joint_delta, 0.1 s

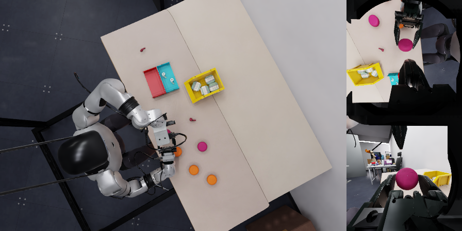R joints -10 -23 3 2 39 -6 67, 257 -54 131, 31 93 19, 95 -31 -4, 49. L joints -132 37 -91 4 -59 59 -65, 256 -18 204, 0 -21 -98, -99 15 -4, 0. Camera 290 -60 1077, 3 8 -100, 92 -40 0

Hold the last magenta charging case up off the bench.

R465518520515500492521457
